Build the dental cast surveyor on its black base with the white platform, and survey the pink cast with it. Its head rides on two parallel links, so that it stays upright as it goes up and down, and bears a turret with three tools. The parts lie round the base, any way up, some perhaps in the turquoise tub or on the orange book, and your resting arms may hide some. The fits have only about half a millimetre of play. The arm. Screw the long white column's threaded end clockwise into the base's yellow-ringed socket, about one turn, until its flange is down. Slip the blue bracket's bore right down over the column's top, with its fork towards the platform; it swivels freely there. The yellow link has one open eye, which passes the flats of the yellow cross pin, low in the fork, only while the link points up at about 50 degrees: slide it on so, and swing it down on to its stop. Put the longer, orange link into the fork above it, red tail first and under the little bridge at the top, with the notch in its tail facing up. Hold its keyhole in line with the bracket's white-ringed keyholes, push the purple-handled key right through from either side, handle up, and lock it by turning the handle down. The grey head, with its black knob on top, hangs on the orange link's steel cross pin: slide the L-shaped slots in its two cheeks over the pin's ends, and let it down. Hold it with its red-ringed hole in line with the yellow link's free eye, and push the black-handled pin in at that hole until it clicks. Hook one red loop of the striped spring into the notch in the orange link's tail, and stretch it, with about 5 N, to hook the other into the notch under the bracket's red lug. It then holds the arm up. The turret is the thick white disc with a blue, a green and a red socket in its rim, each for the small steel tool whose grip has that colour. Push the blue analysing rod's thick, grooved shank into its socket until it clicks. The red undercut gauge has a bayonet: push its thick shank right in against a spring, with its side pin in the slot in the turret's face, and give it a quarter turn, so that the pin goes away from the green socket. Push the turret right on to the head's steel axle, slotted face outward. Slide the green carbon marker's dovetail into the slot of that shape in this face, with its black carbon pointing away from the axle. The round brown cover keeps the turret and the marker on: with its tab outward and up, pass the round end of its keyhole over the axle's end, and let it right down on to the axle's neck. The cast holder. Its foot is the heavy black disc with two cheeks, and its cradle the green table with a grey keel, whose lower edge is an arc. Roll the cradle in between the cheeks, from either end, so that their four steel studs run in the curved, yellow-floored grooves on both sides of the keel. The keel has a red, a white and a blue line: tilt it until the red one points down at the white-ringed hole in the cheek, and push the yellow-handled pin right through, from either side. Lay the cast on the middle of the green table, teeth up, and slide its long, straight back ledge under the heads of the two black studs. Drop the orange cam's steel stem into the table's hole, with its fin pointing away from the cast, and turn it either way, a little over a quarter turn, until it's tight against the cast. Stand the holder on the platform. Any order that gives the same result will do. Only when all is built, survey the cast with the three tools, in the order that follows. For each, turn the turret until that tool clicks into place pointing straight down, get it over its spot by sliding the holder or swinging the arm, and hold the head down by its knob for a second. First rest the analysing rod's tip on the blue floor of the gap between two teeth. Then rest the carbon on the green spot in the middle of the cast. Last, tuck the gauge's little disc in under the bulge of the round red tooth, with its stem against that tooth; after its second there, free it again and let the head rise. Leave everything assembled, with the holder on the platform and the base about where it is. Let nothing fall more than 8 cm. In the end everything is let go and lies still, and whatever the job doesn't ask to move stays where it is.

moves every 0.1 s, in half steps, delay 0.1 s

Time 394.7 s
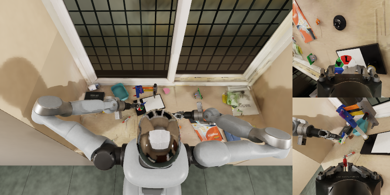C559 R534765372410538519542570557010e652693298 L489777393558574535419556517060e384664330

R467476492473520508491 L505496496485476480490
R466478489473522508491 L505498493484474481490
R463484484471522507491 L506498495483474479490
R459486481471522507491 L509500491483476479490e482534480
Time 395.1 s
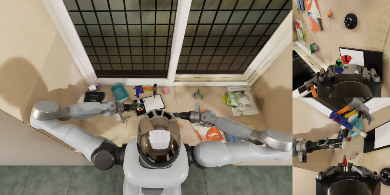C559 R528761372412539527546582533010e652693296 L489776393561569538427568494060e380669326

R456490479471522507491 L507500493485474480490
R451494476471522507491e499514509 L511500491483474479490
R443502470470520508491e496520527 L514500488483474479490
R439506469472520509491 L512500489484474481490
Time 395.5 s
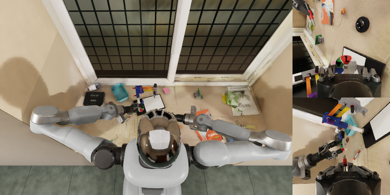C559 R521760371416542534546589506010e652694296 L490777392564564542441576472060e377675323

R437518478478514507491 L515500486485478482490
R443524484485508504491 L514500488489484485490
R452526491488506504491 L511500488491486489490
R466520493491504503491 L507498493494490491490
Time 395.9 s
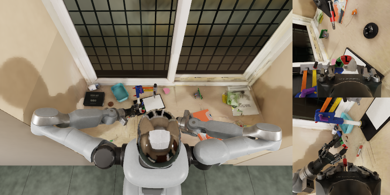C559 R509763368418543538541590485010e650699309 L492777390565561546458579454060e376679322

R478516504 L510496490496492492490
R487514515 L507498490495492494490
R489512519e491520516 L508498489495494494490
R491510516e494518513 L506496492496494495490
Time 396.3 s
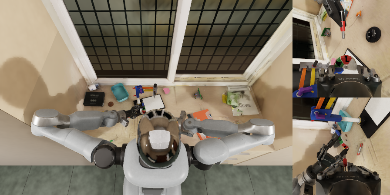C559 R505766369418543537540590482010e647702316 L493777388565560547465578449060e376680322

R492508511 L505496493498494496490
R494506513 L506496492498496496490
R494506513 L505498493498496496490
R494506513 L503498495498496496490
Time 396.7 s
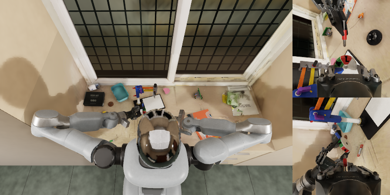C559 R503767371418543537540590482010e646704318 L494777386565559548469578446060e375681321

R496504509 L503498495
R498504506
hold
hold
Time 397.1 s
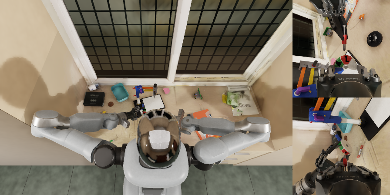C559 R503768372418544537540590482010e645705320 L494777385565559549471578445060e375682321

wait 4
R496502502
R494504505
R494504505499502502491
R495506507
R494508505
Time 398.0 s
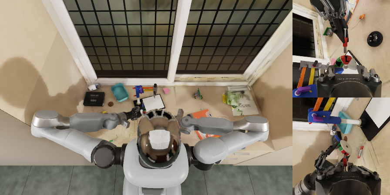C559 R502769373418543538539590482010e644705321 L494777386565559549471578445060e375682321

R494506505500500503491
R496502502
hold
hold
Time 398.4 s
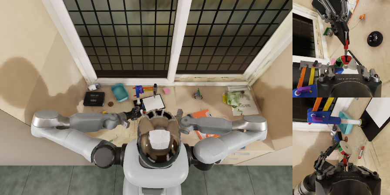C559 R501770374418542538538591481010e644707322 L494777386565559549471578445060e375682321

hold
R499502502
R498502503
R497502505
R497502505
R497502505
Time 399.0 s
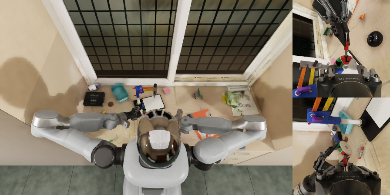C559 R500770375418542538538591482010e643707323 L494777386565559549471578445060e375682321

R499502504
R498502506
R498502506
R497502505e500512497
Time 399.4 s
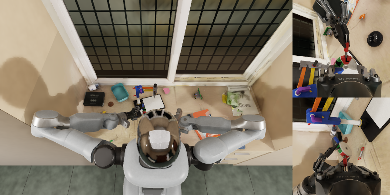C559 R500771376418542538538591482010e643708324 L494777386565559549471578445060e375682321

R497502505e499514494
R498502503
R498502503
R497502505
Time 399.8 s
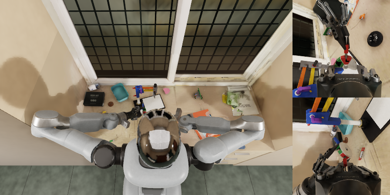C559 R499771377418542538538591482010e643709323 L494777386565559549471578445060e375682321

R497502505
hold
hold
hold
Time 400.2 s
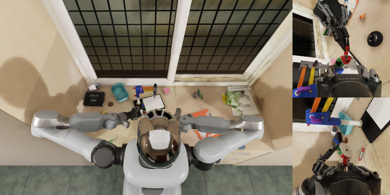C559 R499772377418542538538591482010e642710324 L494777386565559549471578445060e375682321

hold
R499500502
R498502503
R498502503
R498502503
R497502505
R497502505
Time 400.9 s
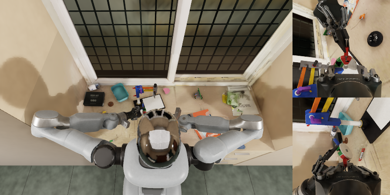C559 R498772378418542538538591482010e642710325 L494777386565559549471578445060e375682321

R497502505500498500491
R497502505
R497502505e499512494
R497500505e499514494
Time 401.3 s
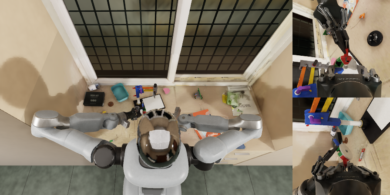C559 R498772379417542537538591482010e641710326 L494777386564559549471578445060e375682321

R498500503502504501491 L504498498
R499500502503508500491 L504498498
R500500500500502500491 L505498496
R500500500497492500491 L505498496
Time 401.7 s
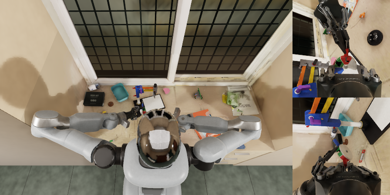C559 R497773379418542539538591481010e641713325 L493777386564559549471578445060e375682321

R503498502496490502491 L505496496
R504496505496490502491 L506496499
R502498504500498500491 L506496499
R499498504506508499491e501516488 L506496499
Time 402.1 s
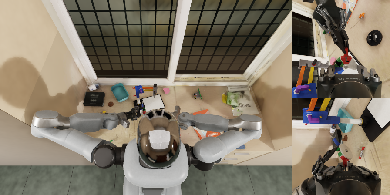C559 R497773379416542533538591481011e641711325 L493777386564559549471578444060e375682321

R500500500503508500491e501516488 L505498496
L505498496
L505498496
L505498496
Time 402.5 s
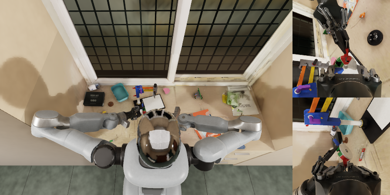C559 R497773379417542536538591481011e641713324 L493777386564559549471578445060e376681321

L505498496
L504498498
L504498498
L504498498
L504498498
L502498497
L502498497
L502498497
L502498497
R499500502509494487491 L502498497492506511490
R499500502517488475491 L502500497484512523490
R500494507519486472491 L503494502483514527490
R499496504519486472491 L503496502485514529490
R498496506519486472491 L503496502485514529490
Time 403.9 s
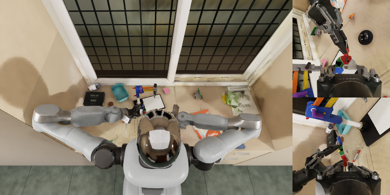C559 R497773378422552534553584494011e640711328 L494778385556574537455565439060e380674327

R498496506519486472491 L503496502483514527490
R498496506519486472491e482494533 L502494504483514527490
R498496506521486470491e479496534 L502494504483514527490
R497496508519486472491 L503494507483514527490
